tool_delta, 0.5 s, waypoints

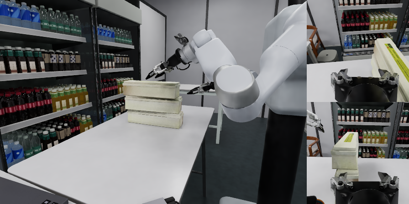R 204 163 1007, -87 33 37, 38 -4 92, 87. L -9 72 885, -72 56 41, 50 1 87, 87. Camera 353, 0 21 98, 100 1 0

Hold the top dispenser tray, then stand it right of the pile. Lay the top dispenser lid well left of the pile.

R516451522499478505500 L539627570505471490500
